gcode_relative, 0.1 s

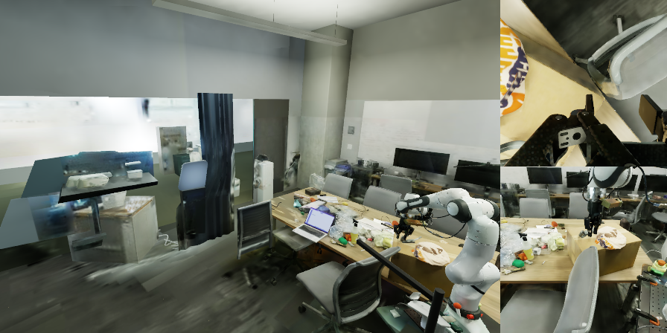R 520 -42 248, -5 12 -99, 18 98 11, 50. Camera -878 1262 1215, 96 -12 -26, -12 -99 0

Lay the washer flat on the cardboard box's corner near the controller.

G91 G1 X-5.3 Y6.4 Z0.1 A-0.2 B-0.1 C1.2 S49.9
